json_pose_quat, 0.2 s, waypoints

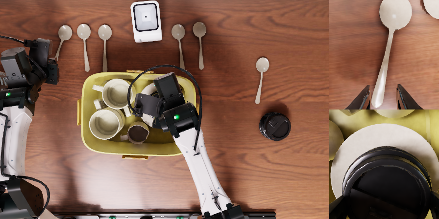R 406 -56 105, 3 23 -97, 99 -17 -1, 76. L 546 297 56, 46 -8 -88, -17 -99 0, 25. Camera 458 -52 1018, -7 -1 -100, 1 -100 1
{"right": {"position": [0.406, -0.056, 0.105], "rotation": [0.078, -0.758, -0.641, -0.088], "gripper": 0.076}, "left": {"position": [0.546, 0.297, 0.056], "rotation": [0.019, 0.966, -0.083, 0.242], "gripper": 0.025}}

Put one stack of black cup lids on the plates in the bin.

{"right": {"gripper": 0.041}, "left": {"position": [0.546, 0.298, 0.059], "gripper": 0.026}}
